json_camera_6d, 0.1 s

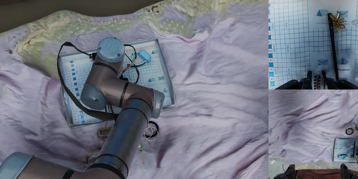R 366 38 997, -12 -11 99, -98 18 -10, 88. L -90 18 1441, -9 42 90, 97 -15 17, 21. Camera 1396, 0 -37 -93
{"right": {"position": [0.366, 0.038, 0.997], "rotation": [0.170, 0.977, 0.132, -0.978, 0.184, -0.097], "gripper": 0.088}, "left": {"position": [-0.090, 0.018, 1.441], "rotation": [-0.206, -0.895, 0.396, 0.975, -0.150, 0.166], "gripper": 0.021}}

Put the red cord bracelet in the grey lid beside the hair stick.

{"right": {"position": [0.366, 0.038, 0.997], "rotation": [0.170, 0.977, 0.132, -0.978, 0.184, -0.097], "gripper": 0.088}, "left": {"position": [-0.084, 0.018, 1.423], "rotation": [-0.267, -0.884, 0.384, 0.959, -0.204, 0.198], "gripper": 0.033}}
